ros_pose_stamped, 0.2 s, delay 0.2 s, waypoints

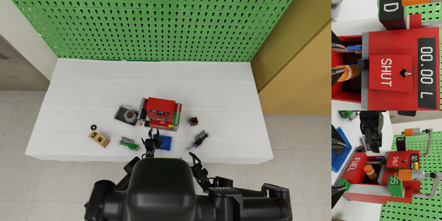R 249 -136 207, 81 55 -17, 56 -83 0, 55. L 412 65 175, 98 -10 -16, -10 -99 0, 29. Camera 70 -6 1249, 42 0 -91, 5 -100 2
right_pose: {position: {x: 0.2492, y: -0.1358, z: 0.2066}, orientation: {x: -0.732, y: -0.226, z: -0.614, w: 0.189}}
right_gripper: {position: 0.0547}
left_pose: {position: {x: 0.4123, y: 0.0647, z: 0.1751}, orientation: {x: 0.760, y: -0.037, z: 0.648, w: 0.034}}
left_gripper: {position: 0.0287}

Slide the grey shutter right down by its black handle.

right_pose: {position: {x: 0.2503, y: -0.1352, z: 0.2065}, orientation: {x: -0.731, y: -0.225, z: -0.615, w: 0.192}}
right_gripper: {position: 0.0549}
left_pose: {position: {x: 0.4310, y: 0.0495, z: 0.1991}, orientation: {x: 0.792, y: -0.042, z: 0.609, w: 0.029}}
left_gripper: {position: 0.0398}
